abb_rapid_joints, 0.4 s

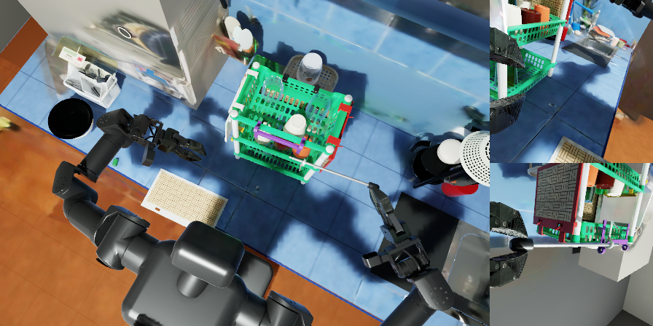R joints -7 -61 -12 -75 41 -71 -18, 476 -344 460, 58 79 19, -23 -6 97, 20. L joints -5 60 -6 -88 1 -65 -58, 369 228 251, 15 -85 -50, -45 40 -80, 38. Camera 124 -81 1435, 24 12 -96, 46 -89 0
T_ROB_R: MoveAbsJ [-7.1,-61.1,-12.5,-75.4,40.6,-70.6,-18.4], vmax, fine, tool0;
T_ROB_R: g_MoveTo 19.9;
T_ROB_L: MoveAbsJ [-4.9,60.4,-6.4,-87.8,1.0,-64.7,-58.0], vmax, fine, tool0;
T_ROB_L: g_MoveTo 38.4;

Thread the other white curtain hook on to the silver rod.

T_ROB_R: MoveAbsJ [-18.5,-65.5,-1.8,-67.0,42.1,-72.7,-23.2], vmax, fine, tool0;
T_ROB_R: g_MoveTo 0.0;
T_ROB_L: MoveAbsJ [6.3,55.0,14.7,-86.3,-22.7,-73.4,-54.2], vmax, fine, tool0;
T_ROB_L: g_MoveTo 38.5;
